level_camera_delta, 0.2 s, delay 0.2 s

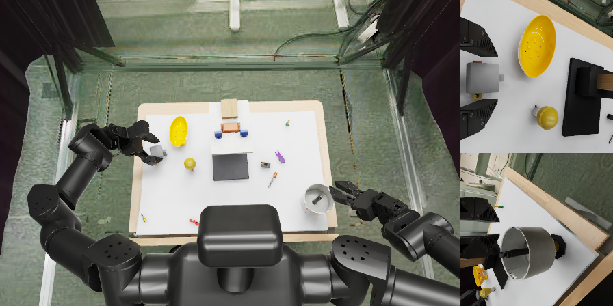R 365 1145 284, -42 72 55, -79 1 -61, 20. L -272 1280 464, 48 87 12, 23 1 -97, 70. Camera 1334, 1 94 34, 100 -1 0

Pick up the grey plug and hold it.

R500500500500500500501 L500501500500500500464
